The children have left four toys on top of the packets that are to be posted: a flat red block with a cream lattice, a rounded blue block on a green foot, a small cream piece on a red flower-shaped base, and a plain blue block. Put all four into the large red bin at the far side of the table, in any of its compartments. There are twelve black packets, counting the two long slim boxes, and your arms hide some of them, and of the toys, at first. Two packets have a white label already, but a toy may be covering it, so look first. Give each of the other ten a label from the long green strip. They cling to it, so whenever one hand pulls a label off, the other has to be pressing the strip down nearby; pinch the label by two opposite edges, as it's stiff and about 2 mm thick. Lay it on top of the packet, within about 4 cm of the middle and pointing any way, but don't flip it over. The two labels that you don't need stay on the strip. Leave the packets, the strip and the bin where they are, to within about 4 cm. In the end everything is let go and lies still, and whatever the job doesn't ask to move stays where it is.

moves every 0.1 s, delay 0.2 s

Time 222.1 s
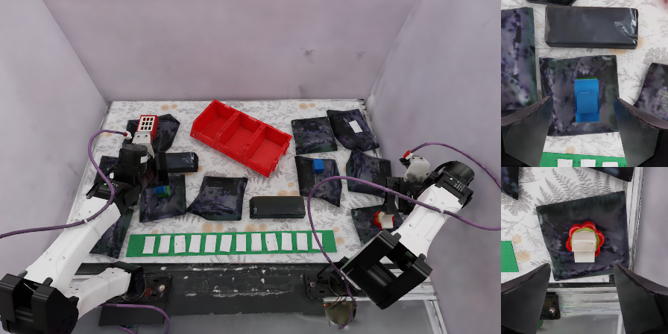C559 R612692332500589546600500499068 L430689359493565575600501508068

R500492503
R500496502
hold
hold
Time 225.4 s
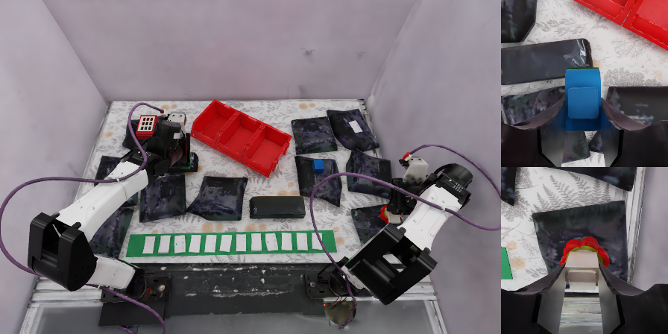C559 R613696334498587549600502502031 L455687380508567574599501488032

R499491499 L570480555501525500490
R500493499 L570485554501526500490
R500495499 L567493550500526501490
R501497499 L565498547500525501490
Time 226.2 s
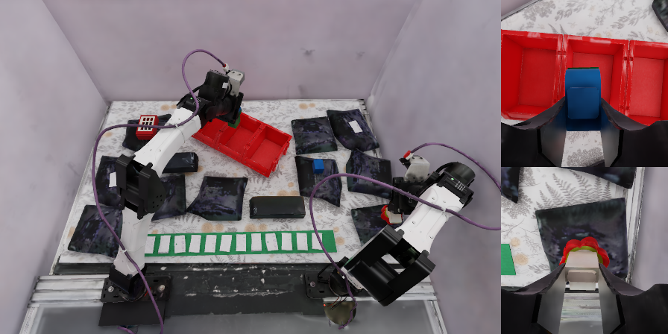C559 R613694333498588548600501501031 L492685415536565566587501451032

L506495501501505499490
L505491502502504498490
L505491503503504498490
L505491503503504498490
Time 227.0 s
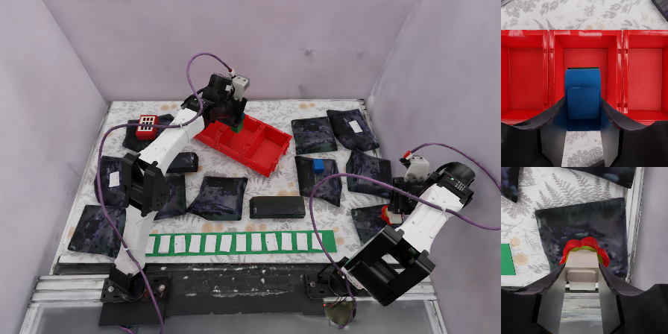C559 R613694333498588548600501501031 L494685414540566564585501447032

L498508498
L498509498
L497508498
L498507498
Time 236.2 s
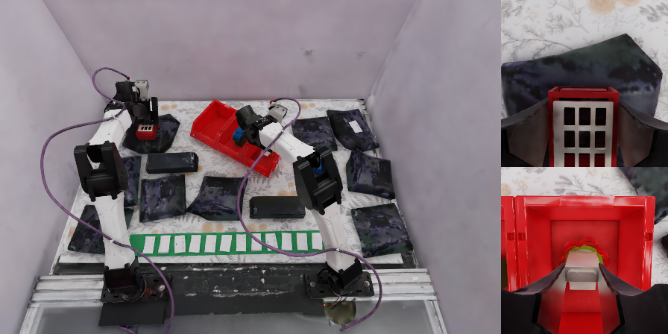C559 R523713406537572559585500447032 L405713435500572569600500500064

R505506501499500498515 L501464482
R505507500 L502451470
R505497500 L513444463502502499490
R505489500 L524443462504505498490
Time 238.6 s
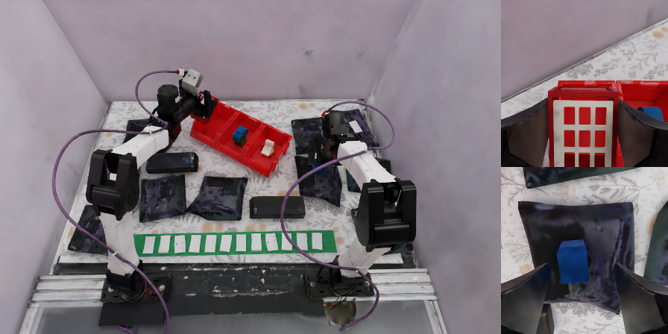C559 R568706382504586552600498496068 L469682432552519583585500447064

R495487504505498502500
R496492503503499501500 L498498499
R497496503 L498498500
R498500501 L498498500
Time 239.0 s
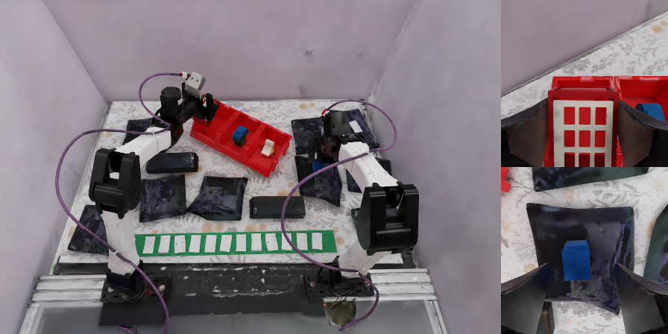C559 R567703382502583555600499498068 L470683431553520583584500446064

L498498500
L498497500
L498498500
L499498500
L498498500
L498498500
L499498500
L499498500
L499498500
L499498500
L499497500
L500497500
L500497500
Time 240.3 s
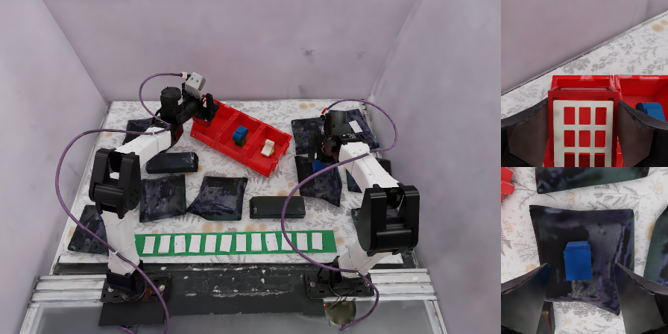C559 R566703383502583556600499498068 L470684431553520582584500446064

L500496500
L500496500
L504505506
L509514511501501500490
L512525515
L515537518
L514545515
L511544511
R498505497500497500500 L508533508503501499490
R496508495500494500500 L505526507504500499490
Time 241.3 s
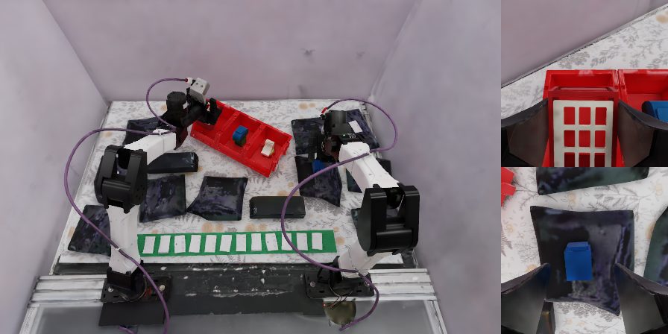C559 R566703383502583556600499498068 L472696434554523581584499445064

R496518494500494500500 L504524504503500499490
R496528493500495500500 L504528502
R498530493499496500500 L503531501
R499525496500497499500 L503531501
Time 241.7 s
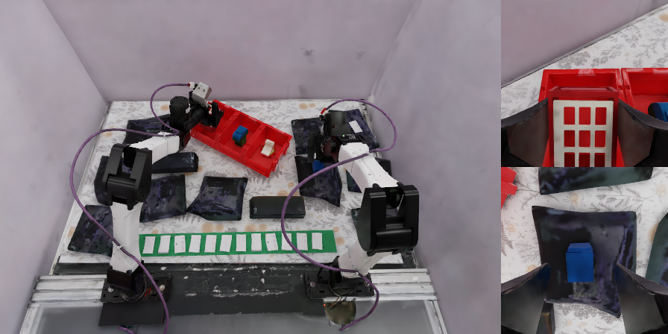C559 R565707382500583555600500500068 L473698436554519582584500445064

R500520500 L503527501
R500519499 L503524500
R500516498 L503521500499500500514
R500514497 L503520500499500500511
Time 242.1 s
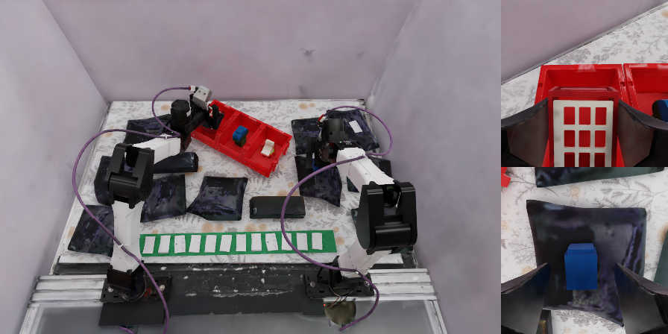C559 R565710382499583556600500501068 L473701436554519582584500445064

R501510496500498499480 L503520500499500500509
R501509495500498499480 L503521499
R501509494499498499460 L502513499
R501508494499498499473 L502499498
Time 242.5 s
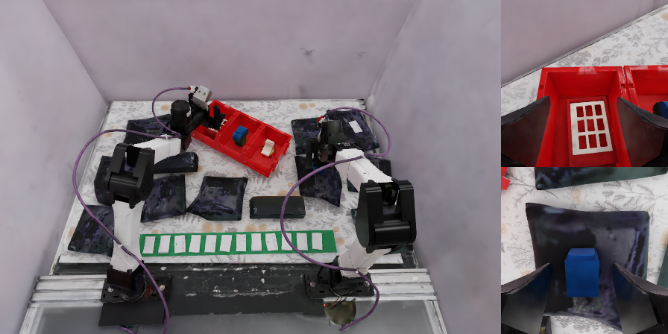C559 R565712382499582557600500501045 L473702436554517582584501445074

R501506495499498499480 L502480499
R501503496499499499491 L501467499
R501493496499499499492 L501450493499500500500
R501483496499500500492 L502431488500499500500
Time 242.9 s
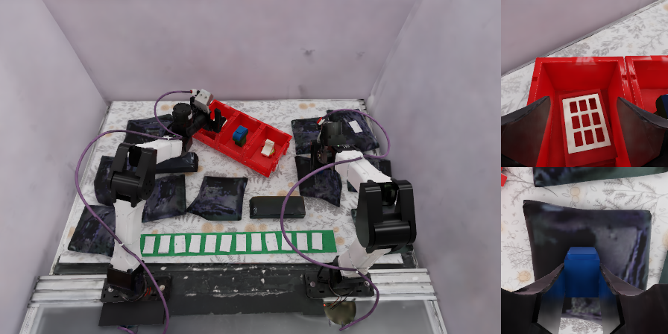C559 R565713382499582557600500502031 L473706435554521581583499445074

R500469497 L505433464495496501500
R498456497 L508443443491493502500
R478446502500508500490 L508468420483490504500
R458441508502515500490 L507493409477488505500
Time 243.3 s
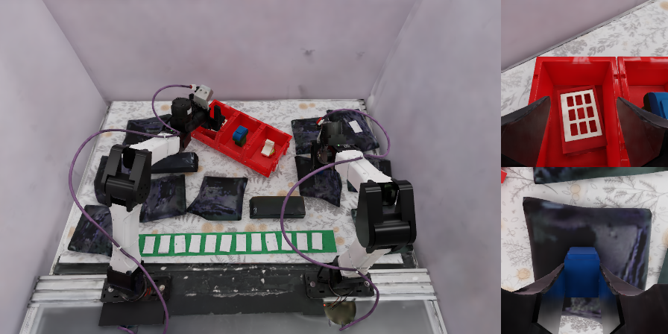C559 R565711381499584554600499503031 L474694428552526582585499447074

R438448510501522500490 L502510406473485506470
R432458509500529500490 L497517406471483507470
R436479508497536500490 L494516406471482507478
R441493506495540499490 L493513405471481507500
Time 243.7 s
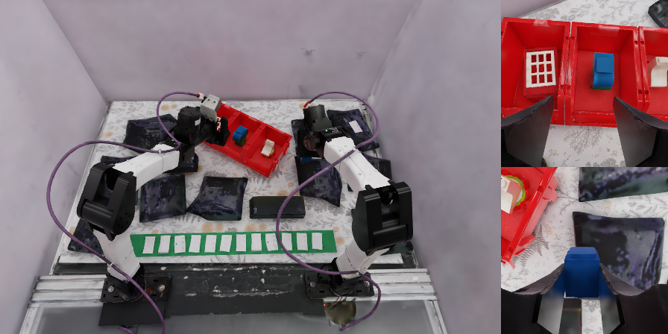C559 R544693386500581559600502497031 L481694400544546577588493453045

R445501505496540498490 L492513404471481507500
R447502505498539497490 L491515402471480508500
R465505502499535496490 L489518400471480509500
R482508498499531496490 L487520399470479510500
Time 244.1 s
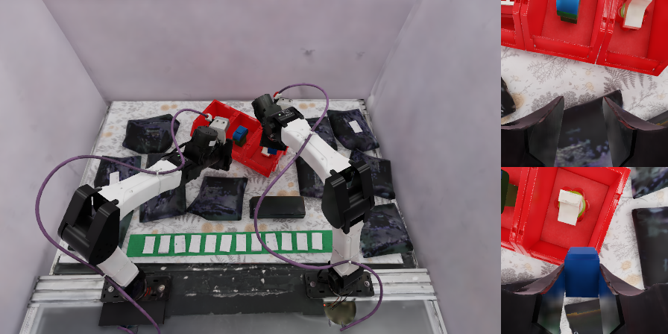C559 R519694391514583553596503471031 L485697372533566567593488465044

R505505493499523495490 L485520399470479511500
R517498494500517494490 L483518400471478511500
R519491496501512495490 L483519403472478511500
R515488500502509496490 L485519407474478510500
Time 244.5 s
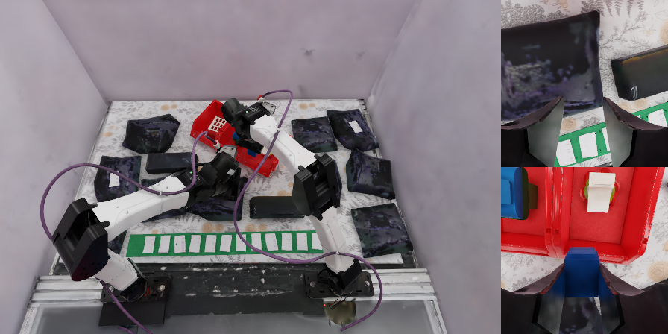C559 R510699390524585547589501454031 L488704342521585549597488479044

R513490501503507496490 L484529434481481508500
R513492501502506496490 L483541457487485507500
R512495501502505496490 L481544479492488506500
R509496501501503497490 L487540491495491504500
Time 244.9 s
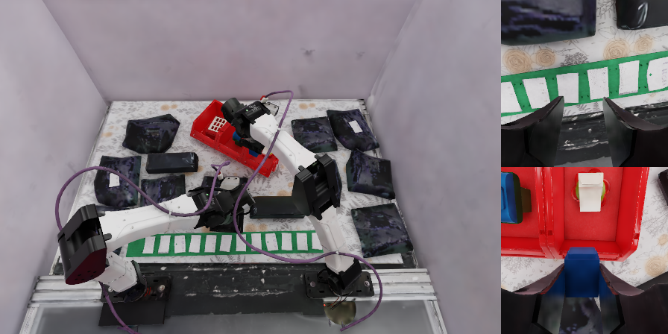C559 R511697390527584547586500450031 L488712319510594533599492492044

R506497502 L496522498498494501500
R503499502 L500508500499496499500
R502501501 L499501501499497500500
L496500499499497501500
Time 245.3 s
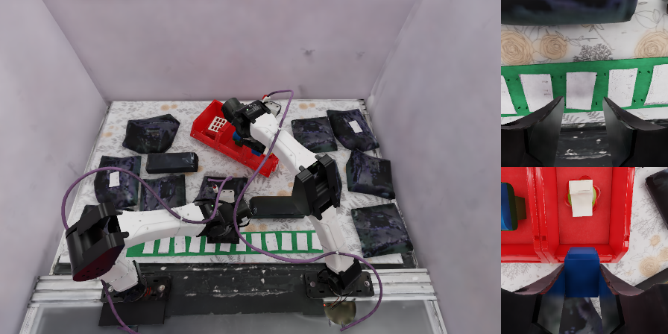C559 R513695389531582548585499447031 L486722317506595531600494498044

L493500498498497502500
L492500497498497503500
L491500497498498503500
R499502500 L492500497498499503500
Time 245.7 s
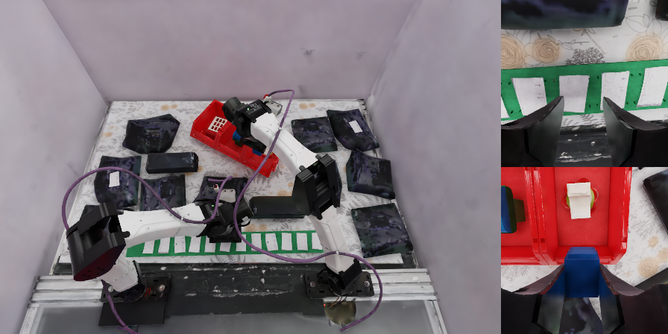C559 R514695390531582547585498447031 L487722318508595531600492499044

L494500498499499503500
L496500498
L498499500
hold
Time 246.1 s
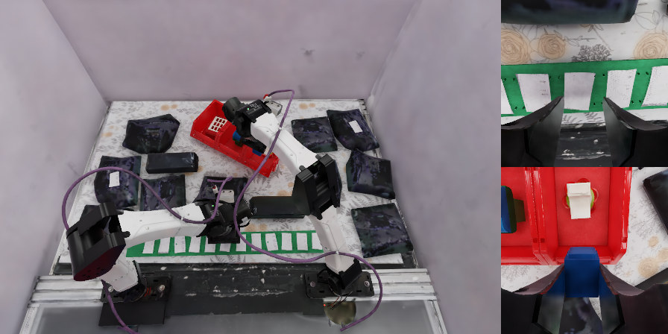C559 R514695390531582547585498447031 L485722317505595529600495500044

L501499502
L502499502
L502499502
L502499502
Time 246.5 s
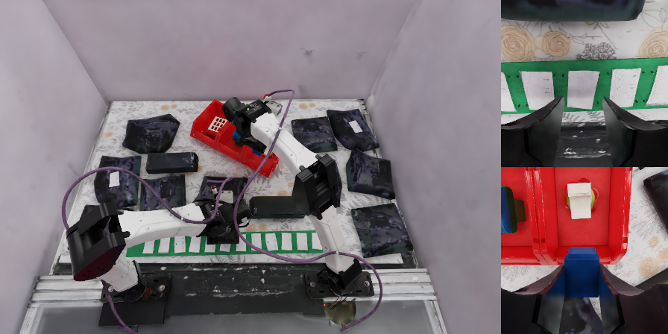C559 R514695390531582548585499447031 L485722316504596529600496501044

L502499502
L502499502
L502499502
L502499502
L502499502
L502499502
L502499502
L502499501
L502499501
R504509504 L502499501
R508519510 L501499501
R510529512
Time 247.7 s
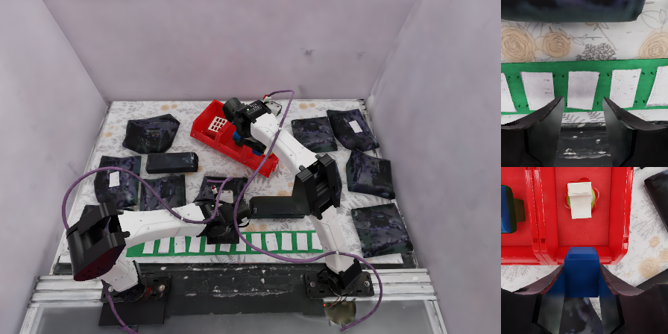C559 R514698390531583547585498447031 L485722317504595529600496501044

R508530515
R502530512503499502490
R496527510504499503490
R493523508505499503490
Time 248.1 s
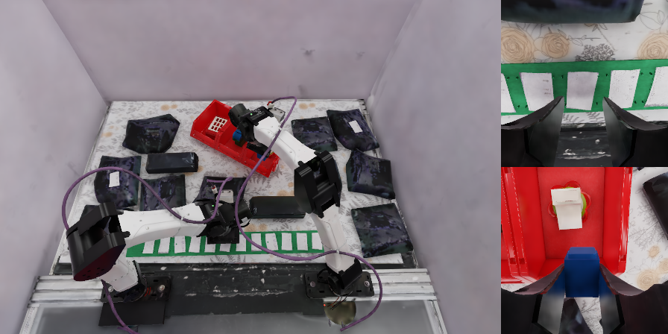C559 R519708392534583544584494446031 L485722317504595530600496501044

R492518508505499503490
R492512508505499503490
R493508507504499502490
R494507506503500502490
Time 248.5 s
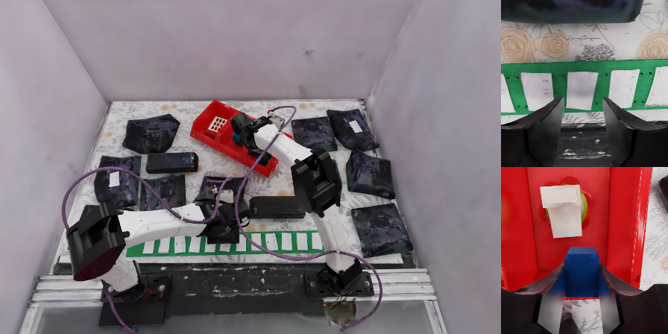C559 R519717392533583545585495447031 L485722317504595530600496501044

R495508504
R496507502
R496506501
R497504501501500500518
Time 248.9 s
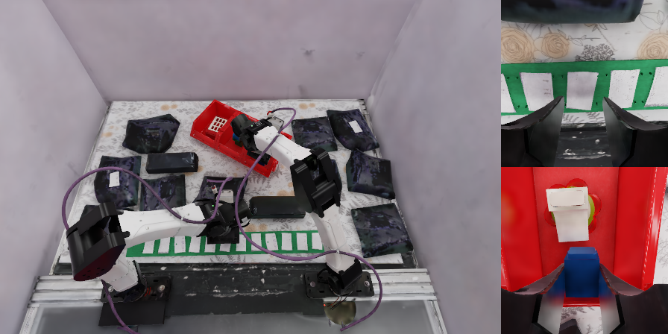C559 R518718393531583547585498447031 L485722317504595530600496501044

R497503501501500500518
R497503501501500500515
R497502500
R497493500
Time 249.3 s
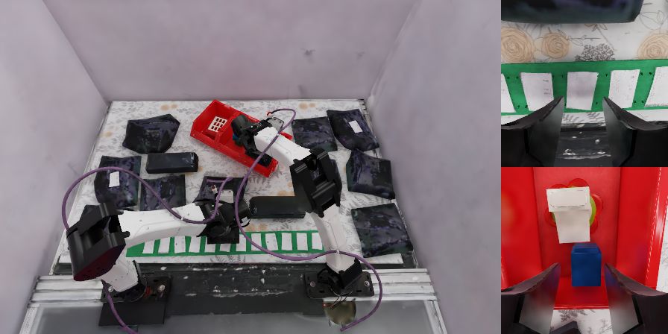C559 R518719394531583547585498447048 L485722317504595530600496501044

R498484500
R499473499
R499463500
R499449497
